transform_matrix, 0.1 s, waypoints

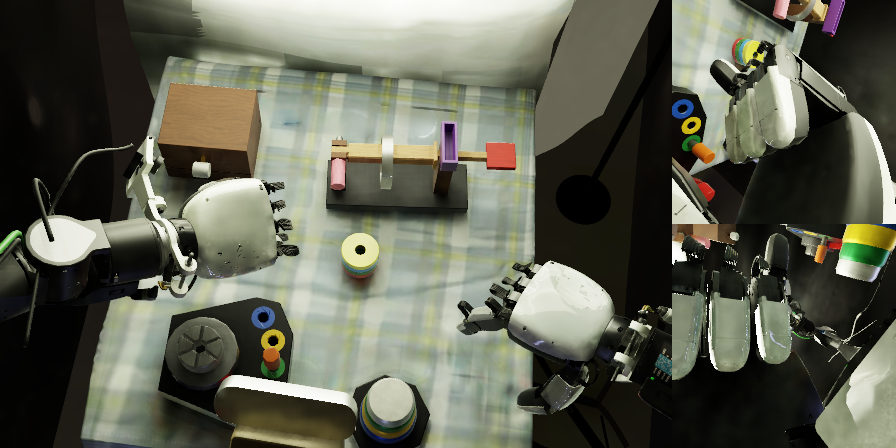R 319 -204 61, -39 65 -65, -70 -67 -25, 80, tips 40 125 69, 42 18 77, 27 75 4, 41 71 -10, 53 70 -27. L 415 102 110, 23 4 -97, 35 -94 4, 38, tips 18 -103 82, 18 -39 84, 19 -74 17, 37 -73 8, 51 -74 -6. Camera 11 -50 1016, 43 4 -90, 8 -100 0
right matrix: 0.598 -0.700 -0.390 0.319 -0.355 -0.668 0.654 -0.204 -0.718 -0.253 -0.648 0.061; gripper: 0.080; thumb: 0.040 0.125 0.069; index: 0.042 0.018 0.077; middle: 0.027 0.075 0.004; ring: 0.041 0.071 -0.010; little: 0.053 0.070 -0.027
left matrix: 0.910 0.348 0.226 0.415 0.348 -0.936 0.042 0.102 0.226 0.041 -0.973 0.110; gripper: 0.038; thumb: 0.018 -0.103 0.082; index: 0.018 -0.039 0.084; middle: 0.019 -0.074 0.017; ring: 0.037 -0.073 0.008; little: 0.051 -0.074 -0.006

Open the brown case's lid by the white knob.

right matrix: 0.600 -0.698 -0.390 0.319 -0.352 -0.668 0.656 -0.204 -0.718 -0.257 -0.647 0.062; gripper: 0.077; thumb: 0.040 0.126 0.069; index: 0.041 0.018 0.077
left matrix: 0.939 0.081 0.334 0.465 0.077 -0.997 0.025 0.147 0.335 0.002 -0.942 0.105; gripper: 0.044
